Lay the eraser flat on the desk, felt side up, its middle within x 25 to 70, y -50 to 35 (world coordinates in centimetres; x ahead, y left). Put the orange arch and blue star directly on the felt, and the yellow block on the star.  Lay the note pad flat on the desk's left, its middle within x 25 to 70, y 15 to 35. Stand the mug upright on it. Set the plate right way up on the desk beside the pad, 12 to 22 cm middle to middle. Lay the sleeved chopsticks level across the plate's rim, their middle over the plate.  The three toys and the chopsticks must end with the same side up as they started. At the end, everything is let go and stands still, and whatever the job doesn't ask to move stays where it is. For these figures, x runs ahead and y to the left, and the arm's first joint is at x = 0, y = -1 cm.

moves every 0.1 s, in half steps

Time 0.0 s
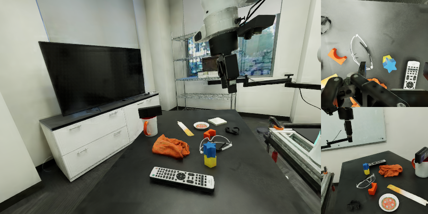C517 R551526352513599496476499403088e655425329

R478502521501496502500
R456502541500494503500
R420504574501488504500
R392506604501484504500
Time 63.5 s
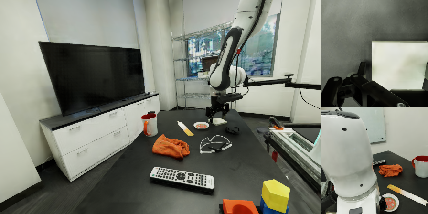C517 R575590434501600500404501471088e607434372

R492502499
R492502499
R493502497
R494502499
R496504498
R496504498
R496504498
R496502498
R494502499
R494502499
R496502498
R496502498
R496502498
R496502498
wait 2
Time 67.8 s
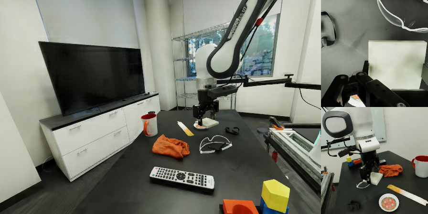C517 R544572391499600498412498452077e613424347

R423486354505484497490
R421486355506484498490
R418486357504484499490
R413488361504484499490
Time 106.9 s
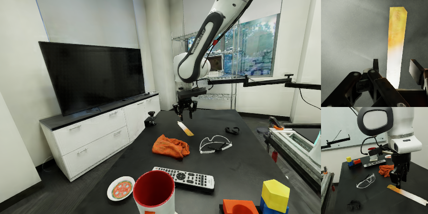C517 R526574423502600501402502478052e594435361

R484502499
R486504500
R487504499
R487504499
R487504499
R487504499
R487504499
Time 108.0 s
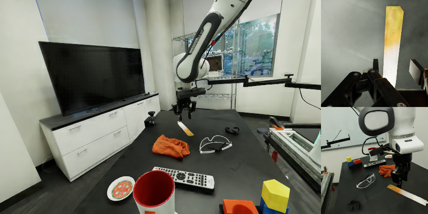C517 R524575423501600500403501477052e593435362

hold
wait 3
R495510511500502500500
R489520523
R490538524
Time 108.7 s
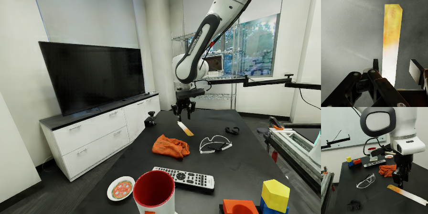C517 R523576424500600500403500477052e591437363

R494550522
R497548517
R499544513
R500536510
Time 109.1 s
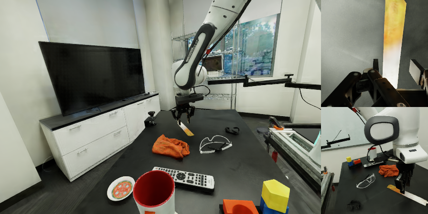C517 R523583426501600500403501477052e588440365

R499528508
R500524507
R499520506
R501520504
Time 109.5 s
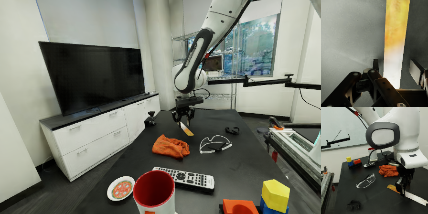C517 R522587426501600500403501477052e586442367

R501520504
R501516504
R501512504
R501506504
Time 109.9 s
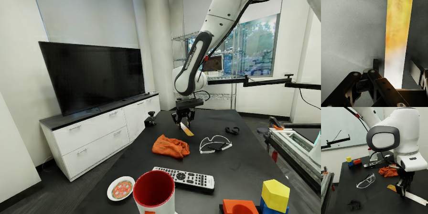C517 R523589426501600500403501477052e584444367

R500502503
hold
hold
hold
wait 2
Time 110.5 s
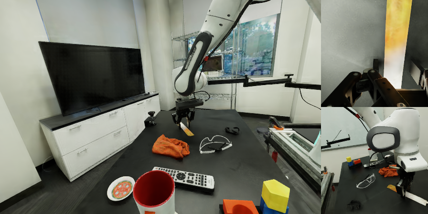C517 R522589426501600500403501478052e584444368

hold
hold
hold
hold
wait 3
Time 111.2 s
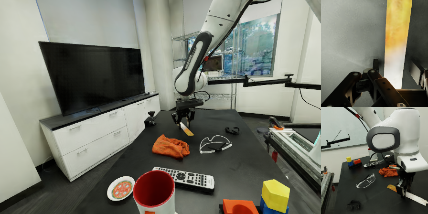C517 R522589426500600500403500478052e585444368

R501500502500502500460
R501500502500502500460
R501500502500502500460
R506498498500502500460
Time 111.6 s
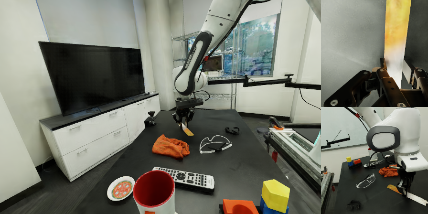C517 R522589427500600500403500478030e585444368

R505498497500502500469
R505500497499500498471
R505500497499502498471
R505500497499502498471
R505500497
R505500497
R505500497
R505500497
R505474497
R505450497
R499412488
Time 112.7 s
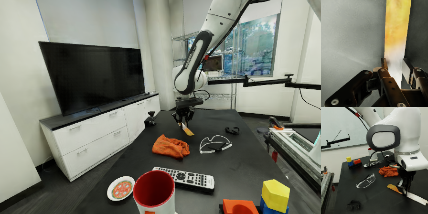C517 R522587427500600500402500478029e586443367

R493378480
R482382461
R475396444
R461434415
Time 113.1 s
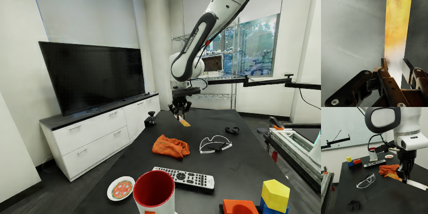C517 R517572422499600499402498478029e591437362

R450464393
R437484371
R427492360
R422490357
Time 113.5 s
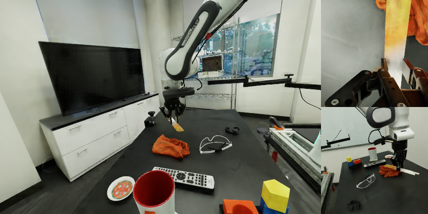C517 R505570402499600498402499478029e589435355

R420490361503502498490
R419488366505504497490
R415488371505504497490
R410490375505504497490
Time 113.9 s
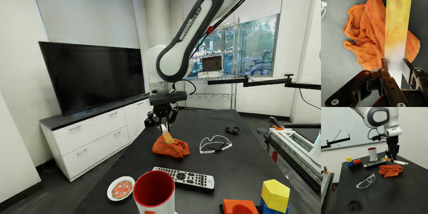C517 R492568379499600498402498479029e586435348

R403494375505504497490
R402498376505502497490
R399502376505502497490
R397502377505502497490
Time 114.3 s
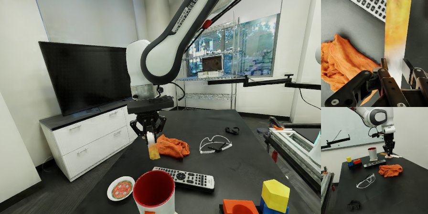C517 R479567357499600497402498479029e580439342

R394502376505504497490
R394504379507504495490
R393506382508504497490
R408520406508504497490
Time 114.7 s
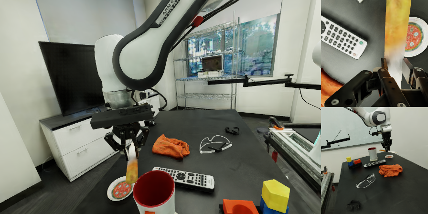C517 R465567336499600497402499480029e572445336

R423534427506502498490
R446556462506502498490
R465570488506502498490
R476554505506502498490
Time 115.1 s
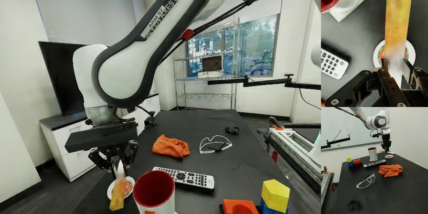C517 R459574327501600497402500480029e566452333

R480532510507502500490
R480510510507502503490
R481498508507502503490
R484496509507502503490
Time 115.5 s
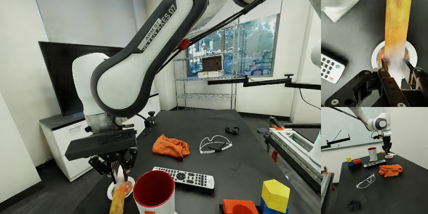C517 R458577327501600497402501481029e564455333

R487498509507502503490
R490500510506502501490
R491502509506502501490
R491502509506500501490
R491502509506500501490
R491502509506500501490
R491502509506500501490
R491502509506500501490
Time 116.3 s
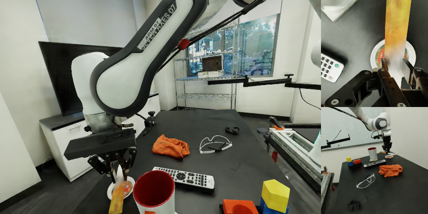C517 R458576328501600498402500481029e564455333

R491502509
R493502505
R495500503
hold
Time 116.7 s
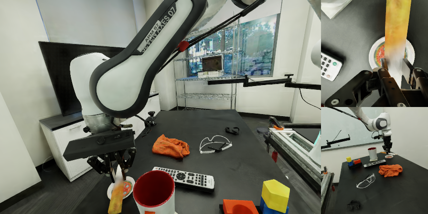C517 R457577328500600499402500481029e563455333

hold
hold
hold
hold
R500512503
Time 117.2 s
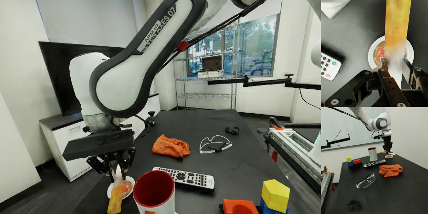C517 R457577328500600500402500481029e563456333

R498522504
R497534502500498500490
R495540503
R492538503
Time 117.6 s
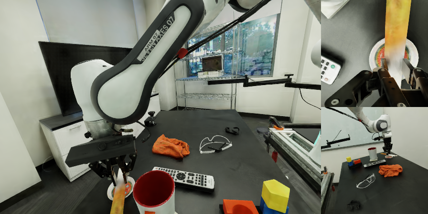C517 R457581328502600500402502481029e562458333

R492532503
R492520503
R492512503
R491504501
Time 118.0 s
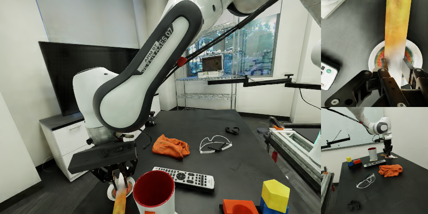C517 R457585328502600500402502481029e560460333

R492500503
R494500502
R494500502
R494500502
R494500502
R497502502500498503518
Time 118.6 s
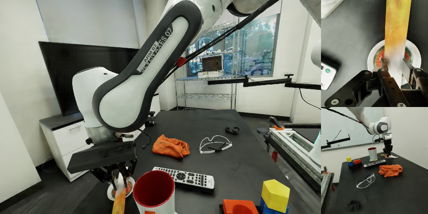C517 R457584328501600500402501481029e560460333

R497502502500498503518
R497502502501498502518
R497502502500498503512
R497502502
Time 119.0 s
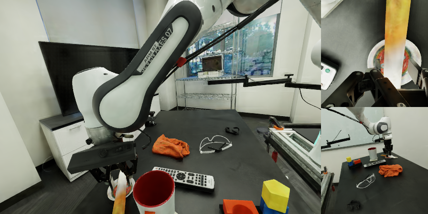C517 R457584329502600500402501481047e560460333

R496502501
R496500501
R496500501
R496500501
R497502502
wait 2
R498478501
R498452501
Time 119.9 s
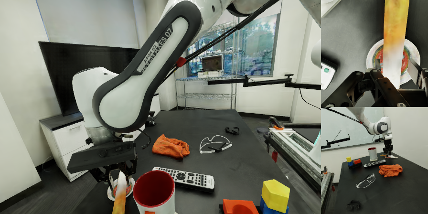C517 R456584329501600500402501481047e561459333

R500406500
R506366501
R513334501500498497540
R519320499500498497540
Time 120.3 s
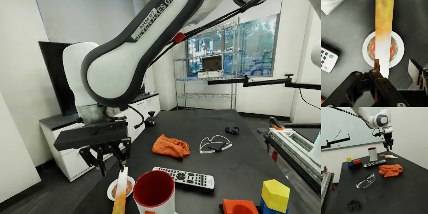C517 R453567329499600500402499481054e564454333

R523340498500498497539
R525366497499498496530
R524420495499496496522
R521462495499496496513
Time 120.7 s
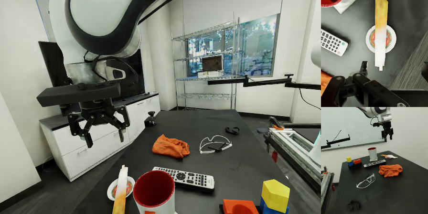C517 R454548330498600501402498481086e571446333

R518490494499496496505
R517500493
R515500494
R515500494
R515500494
R515500494
R515500494
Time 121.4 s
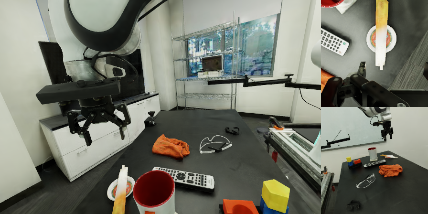C517 R454547329499600501402499481088e571446333

R515500494
R514500495
R510498497
R507498500
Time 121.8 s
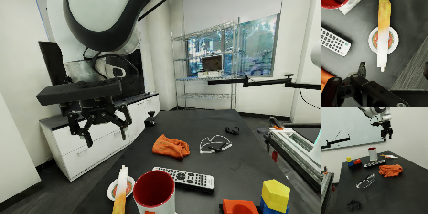C517 R455548329500600501402500480088e571446333

R507496500
R507496500
R506496498
R506496498
R506496498
R506496498
R506496501
R506496501
R504496499
R506496498
R505496497
R505496497
R505496497
R506496498
R506496498
R506496498
R506496498
R506496498
R504496499
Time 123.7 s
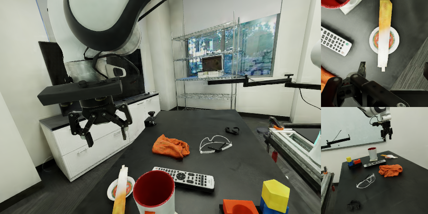C517 R456547329500600501402501479088e571446332

R503496498
hold
hold
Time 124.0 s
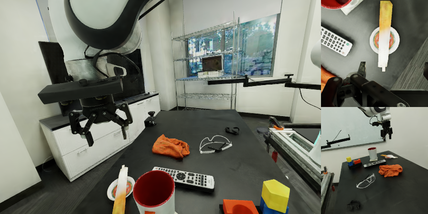C517 R456547329500600500402500480088e572445332

done
